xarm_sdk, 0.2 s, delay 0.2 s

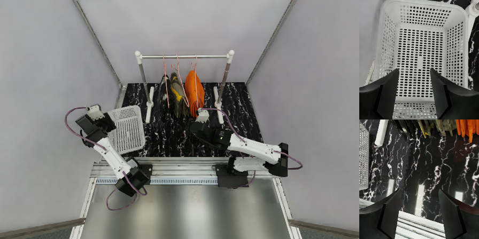R 192 -39 245, 79 34 -51, 20 -93 -32, 56. L 217 439 248, 80 19 -56, 31 -95 11, 45. Camera -171 7 963, 50 2 -86, 1 -100 -2
right.set_servo_cartesian([192.0, -38.6, 244.8, -148.0, -52.7, -14.4])
right.set_gripper_position(555)
left.set_servo_cartesian([216.9, 438.8, 247.6, 169.0, -55.0, 26.9])
left.set_gripper_position(448)

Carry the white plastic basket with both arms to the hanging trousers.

right.set_servo_cartesian([193.6, 19.6, 239.0, -140.1, -49.2, -20.2])
right.set_gripper_position(556)
left.set_servo_cartesian([227.1, 464.9, 242.6, 177.9, -54.6, 18.4])
left.set_gripper_position(440)
